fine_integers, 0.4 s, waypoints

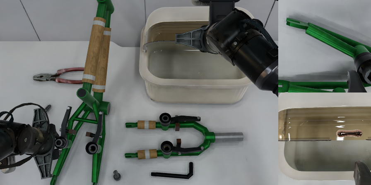R 468 -129 319, 64 -1 -76, -2 -100 -1, 12. L 295 259 121, 32 -5 -95, 93 20 30, 33. Camera -13 -8 852, 54 6 -84, 3 -100 -5
46766,-12902,31935,29508,-369,10773,1180,29466,25902,12058,18086,22012,2328,3337

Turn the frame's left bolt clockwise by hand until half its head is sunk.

46847,-12835,31881,29457,-511,10750,1196,29746,25689,12979,18113,21876,2452,3360
